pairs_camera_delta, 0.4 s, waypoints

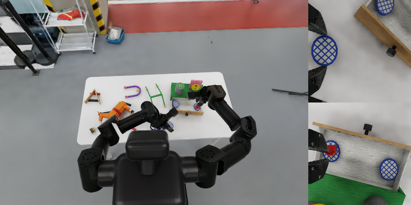R 327 3 1348, -7 32 94, -17 -94 31, 14. L 113 170 1332, 35 23 91, 53 75 -40, 62. Camera 1280, 0 -47 -88

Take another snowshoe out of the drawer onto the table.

R: position x=+10 y=-2 z=+5 rotation rx=-1.5 ry=+2.0 rz=-0.1 grip=-1 | L: position x=+0 y=+5 z=+8 rotation rx=+0.0 ry=+0.0 rz=+0.3 grip=-41
